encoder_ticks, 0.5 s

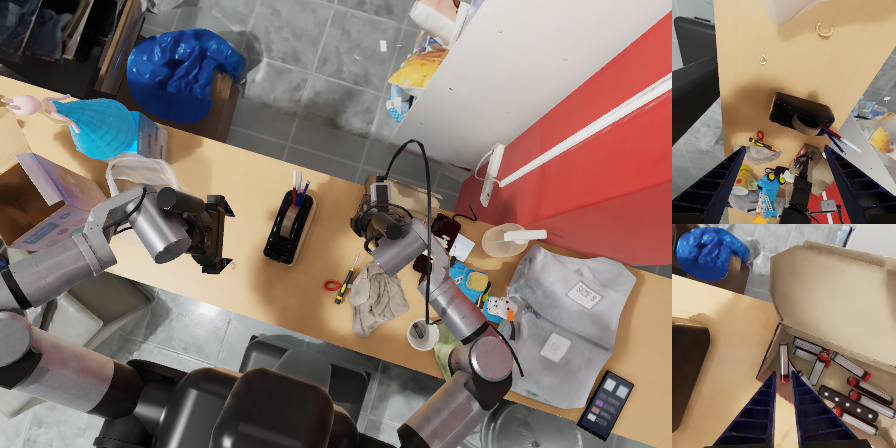R joints -71 -47 62 -89 -71 62 -52, 476 -67 52, 31 32 -89, 35 -91 -21, 19. L joints 16 138 29 -119 137 56 -49, 319 204 243, 5 -17 -98, 97 26 0, 92. Camera 307 -56 1338, 10 5 -99, 30 -95 -2
1243,1514,2750,1036,1239,2752,1459,19,2231,3613,2379,691,3608,2688,1487,92

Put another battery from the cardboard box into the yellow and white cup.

1252,1560,2765,1103,1254,2723,1436,19,2231,3613,2379,691,3608,2688,1487,93
